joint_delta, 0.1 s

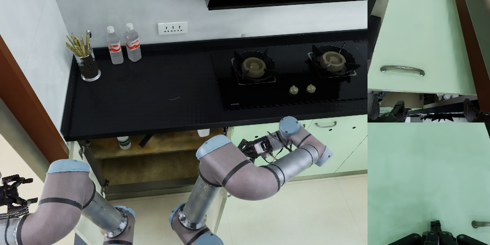R joints 30 -72 93 -49 -67 -167, 373 -344 -79, -6 90 -43, -100 -6 1, 0. L joints -6 -102 -88 -139 66 167, 275 469 0, 33 -82 -47, 93 37 0, 87. Camera -262 -51 1083, 59 -7 -80, -11 -99 0

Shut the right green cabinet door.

R503442558444536546499 L500500500500500500501
